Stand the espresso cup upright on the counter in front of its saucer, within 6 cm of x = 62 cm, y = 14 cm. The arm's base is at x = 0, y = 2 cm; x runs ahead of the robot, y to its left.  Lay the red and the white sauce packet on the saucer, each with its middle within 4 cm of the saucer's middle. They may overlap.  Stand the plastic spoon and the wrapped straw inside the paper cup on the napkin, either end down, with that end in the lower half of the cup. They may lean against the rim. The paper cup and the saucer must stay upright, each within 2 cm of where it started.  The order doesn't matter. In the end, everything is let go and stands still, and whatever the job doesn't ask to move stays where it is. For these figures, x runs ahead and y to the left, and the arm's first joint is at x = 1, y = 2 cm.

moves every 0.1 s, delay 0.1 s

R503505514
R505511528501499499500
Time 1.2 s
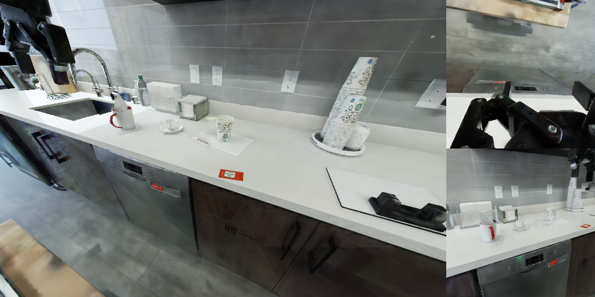C532 R403515336481598495405483527088e367452231

R508515541501498498500
R508517550501497498500
R509517553501497498500
R508512545501498498500
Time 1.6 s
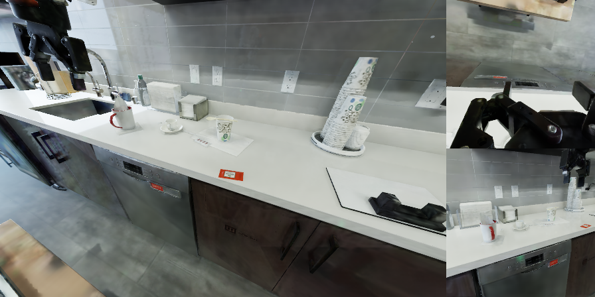C532 R405520345483598496405484526088e369449237

R508511545501498498500
R509510547502498498500
R509511551502497498500
R508509543502498498500
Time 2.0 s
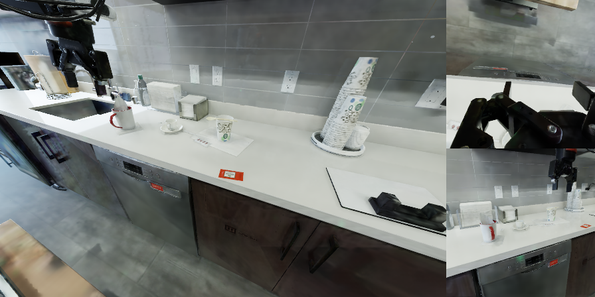C532 R407524356484599496404486525088e373447248

R508510545502497498500
R509511547502497498500
R510512551502497498500
R509510543502497498500
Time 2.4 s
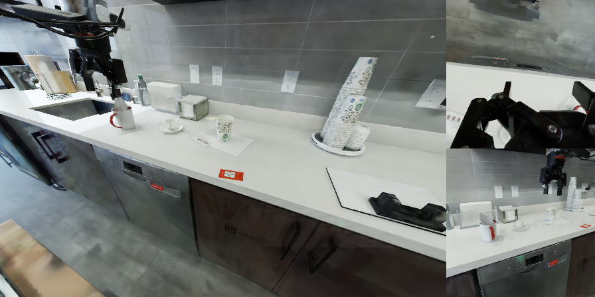C532 R409529368486599497404487523088e377445258

R510511545502497498500
R510512547502497497500
R511512551502497497500
R510510544502497497500
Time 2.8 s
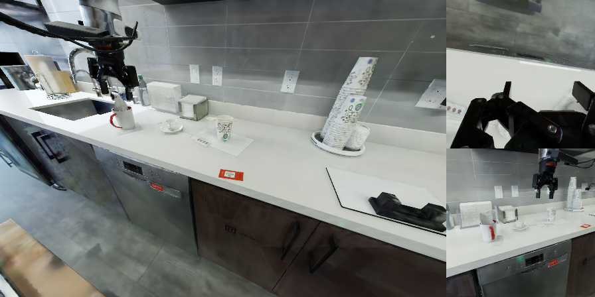C532 R411533379487599498403488522088e380446268

R511511545501497497500
R512512547502497496500
R513513551502496495500
R512511544502497496500
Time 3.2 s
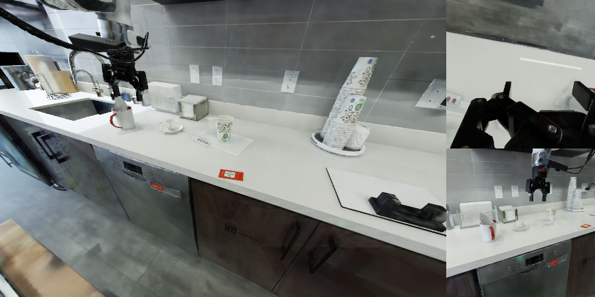C532 R413537390488599498403489520088e383448279

R512512545501497496500
R513512547501497496500
R514513552502497495500
R512511545502497496500
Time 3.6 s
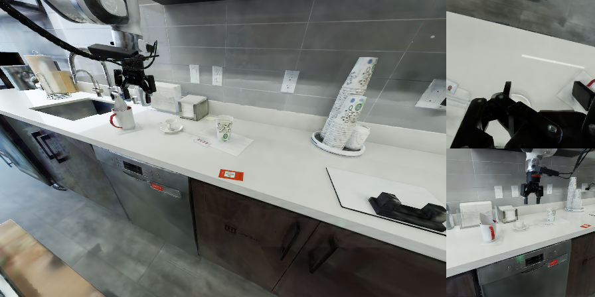C532 R415542401490599499402490518088e386451289

R512512546502497496500
R513513548502497496500
R513513552502497495500
R512511545502498496500
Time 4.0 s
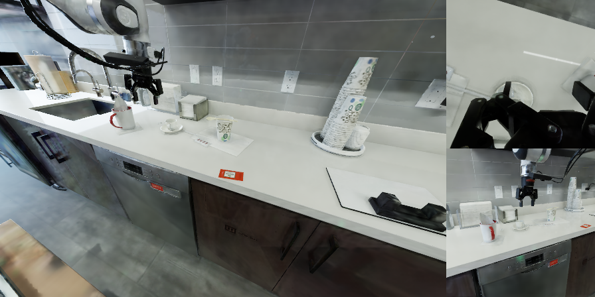C532 R417546412492600499402492516088e389456299

R512512547502498496500
R513513549502498496500
R513513553502498495500
R511511545502498496500
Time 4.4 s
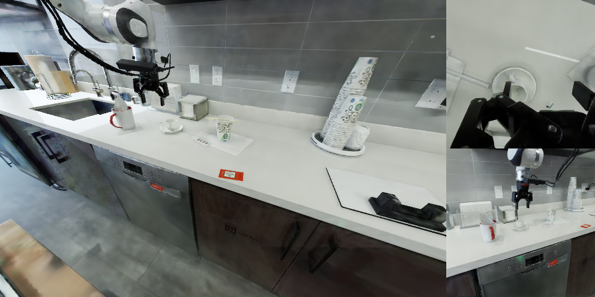C532 R420551423494600500401494514088e392462309

R511512546501498496500
R512512547501498496500
R513512550501498496500
R511510542500498496500
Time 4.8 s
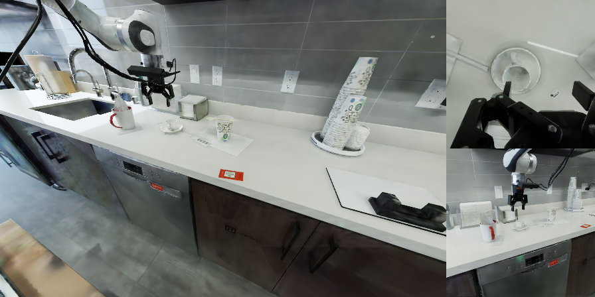C532 R422555435496600503401495512088e394471318

R510516540500498496500
R510519537500498496500
R510521534500498496500
R509519530499499497500
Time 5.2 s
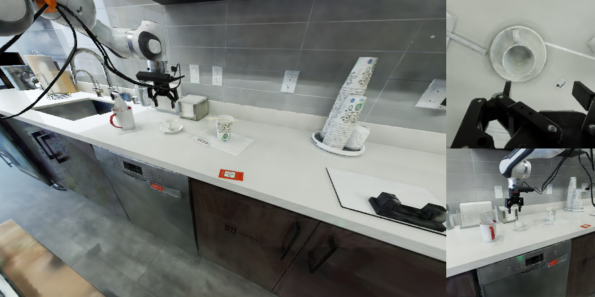C532 R424561445497600503401497511088e395482327

R508513524499499497500
R507511518500499497500
R506509513500499497500
R505508508500499497500
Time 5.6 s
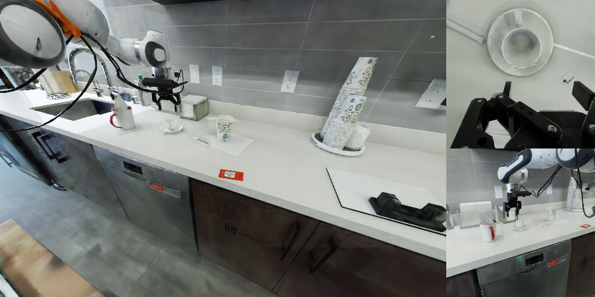C532 R425568451498600503401497510088e396493333

R505506505500499497500
R504505504500499497500
R504505505500499497500
R505505505500499497500
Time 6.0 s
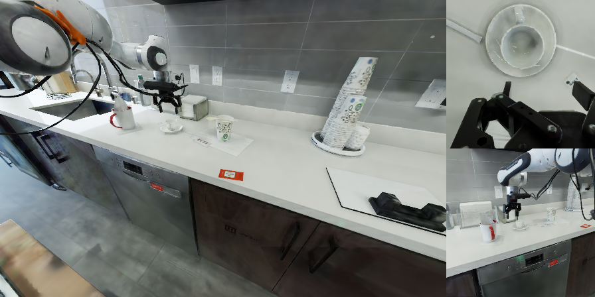C532 R425571452498600502401497510088e397496334

R505505506501499497500
R505503506501499497500
R505500506501499497500
R505498506501499497500
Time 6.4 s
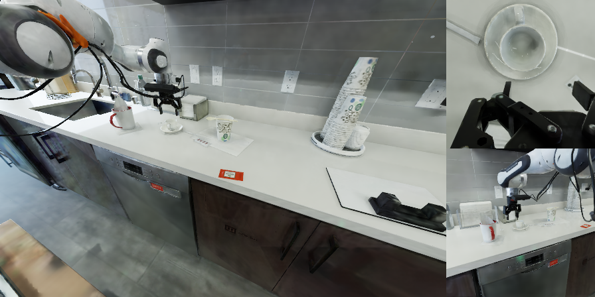C532 R425573452498600502401497510088e397497334

R505497506502499497500
R505497505501499497500
R505497505501499497500
R504497505501499497500
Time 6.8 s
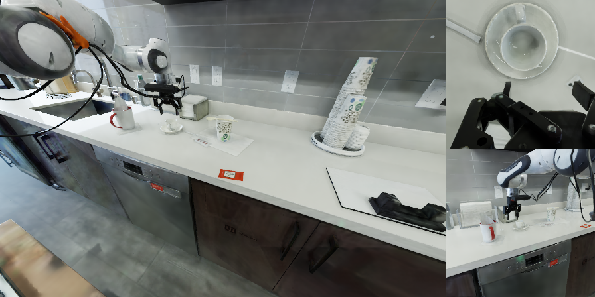C532 R426573452498600502400498510088e397497335

R503499504
R502500502
hold
hold
